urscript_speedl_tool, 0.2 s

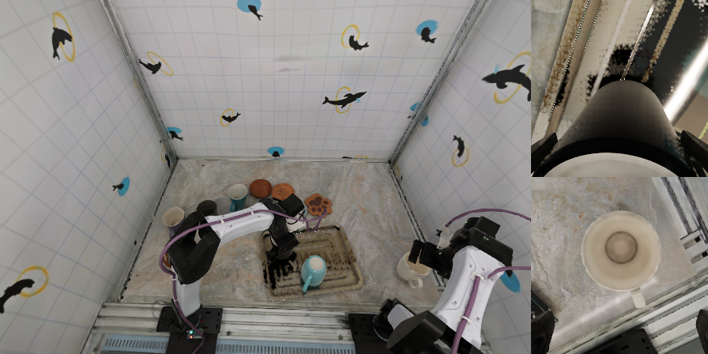R 478 692 247, 13 97 22, 85 0 -52, 96. L 58 789 379, 20 97 11, 50 0 -86, 81. Camera 864, -1 75 66, 100 1 0

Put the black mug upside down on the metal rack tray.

speedl(in_tool([0.026, 0.003, 0.057, -0.03, 0.10, 0.02]), a=5) # right
rq_move(0) # right
speedl(in_tool([-0.003, -0.016, -0.020, -0.01, 0.06, 0.00]), a=5) # left
rq_move(148) # left
